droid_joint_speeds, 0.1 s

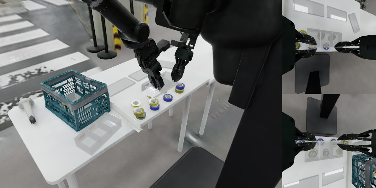R joints 74 -126 -39 -122 -49 24 10, 284 -146 116, -1 40 -91, 100 1 0, 2. L joints 67 159 38 -118 83 20 9, 284 -6 132, 1 -41 -91, -100 -1 0, 17. Camera -291 667 709, 59 -56 -58, -69 -72 0

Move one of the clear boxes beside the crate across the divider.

[0.00, 0.00, 0.00, 0.00, 0.00, 0.00, 0.00, 1.00, -0.42, -0.55, -0.28, -0.46, -0.12, 0.04, -0.10, 0.81]
